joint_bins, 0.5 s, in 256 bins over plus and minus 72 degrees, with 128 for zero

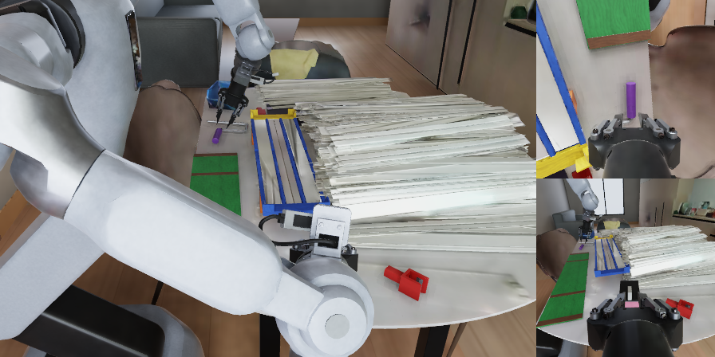R joints -136 -13 73 75 76 26 -75, 436 -330 155, 21 89 -40, 97 -23 0, 23. L joints 107 52 -25 -109 -37 12 49, 260 443 44, -35 25 -91, -92 12 38, 31. Camera 300 -928 604, 7 87 -48, 100 -7 1

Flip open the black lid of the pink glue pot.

126 126 128 132 126 129 136 62 128 128 128 128 128 128 128 87
